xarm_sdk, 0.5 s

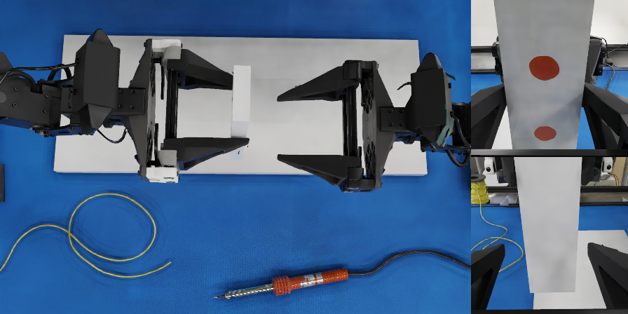R 2 -70 205, 0 100 -1, 100 0 1, 65. L 4 -3 248, 0 -100 0, -100 0 -1, 54. Camera -150 4 771, 20 -2 -98, 2 -100 2
right.set_servo_cartesian([1.8, -69.7, 204.6, 153.9, -89.2, 115.8])
right.set_gripper_position(850)
left.set_servo_cartesian([3.8, -3.1, 247.6, -113.2, -89.3, -156.7])
left.set_gripper_position(701)

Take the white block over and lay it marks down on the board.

right.set_servo_cartesian([4.7, -42.4, 215.2, 133.6, -89.6, 136.3])
left.set_servo_cartesian([0.7, -4.4, 246.4, -102.5, -89.3, -167.7])
left.set_gripper_position(160)
